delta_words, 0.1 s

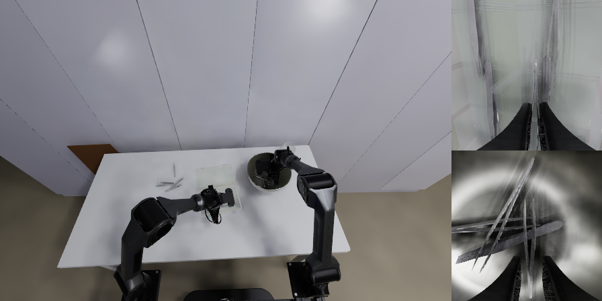R 216 896 552, -8 98 19, -3 -19 98, 18. L -71 888 384, -8 94 32, 16 33 -93, 6. Camera 913, -1 78 62, 100 1 0

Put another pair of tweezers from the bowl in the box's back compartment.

R right 0 open 1 L right 0 close 6
